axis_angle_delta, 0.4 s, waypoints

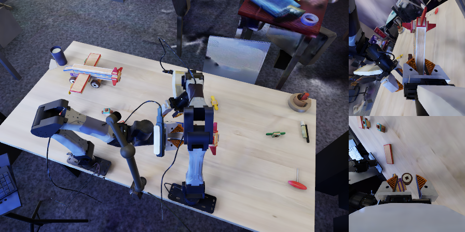R 292 -41 120, -25 50 -83, 64 -56 -53, 71. L 196 -130 164, 55 -75 -37, -73 -23 -64, 31. Camera -246 -248 1037, 51 17 -85, 32 -95 0

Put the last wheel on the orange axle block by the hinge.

right position: 1.7 -2.4 3.0; rotation: -0.46 -0.84 0.29 3.9; gripper: 7.2
left position: 0.8 -0.7 2.7; rotation: 0.39 0.76 -0.52 7.7; gripper: 0.0
